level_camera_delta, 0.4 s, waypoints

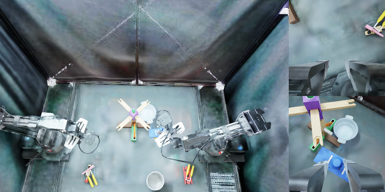R 121 966 277, -32 81 49, 82 -1 57, 21. L -288 1036 254, 14 99 0, -40 5 -92, 28. Camera 1228, 3 90 43, 100 -3 0

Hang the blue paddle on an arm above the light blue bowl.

R499506558499502500479 L500500500500500500501
